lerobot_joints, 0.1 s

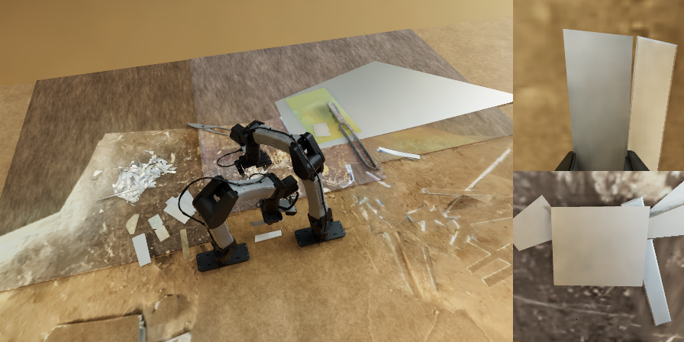R joints 34 112 93 -72 0 25, 303 4 102, -1 0 -100, 15 -99 0, 98. L joints -68 84 52 -59 0 21, 86 -9 57, 0 2 -100, -100 -1 0, 23. Camera -450 184 1130, 58 -15 -80, -24 -97 0
{"right_j1.pos": 33.8, "right_j2.pos": 111.6, "right_j3.pos": 93.3, "right_j4.pos": -72.4, "right_j5.pos": -0.4, "right_j6.pos": 25.0, "right_grip.pos": 99, "left_j1.pos": -67.9, "left_j2.pos": 84.1, "left_j3.pos": 51.7, "left_j4.pos": -59.1, "left_j5.pos": -0.4, "left_j6.pos": 21.5, "left_grip.pos": 23}

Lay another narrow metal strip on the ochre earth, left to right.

{"right_j1.pos": 34.3, "right_j2.pos": 111.0, "right_j3.pos": 92.5, "right_j4.pos": -72.1, "right_j5.pos": 0.0, "right_j6.pos": 25.7, "right_grip.pos": 100, "left_j1.pos": -68.2, "left_j2.pos": 83.5, "left_j3.pos": 51.5, "left_j4.pos": -58.9, "left_j5.pos": -0.4, "left_j6.pos": 21.6, "left_grip.pos": 19}
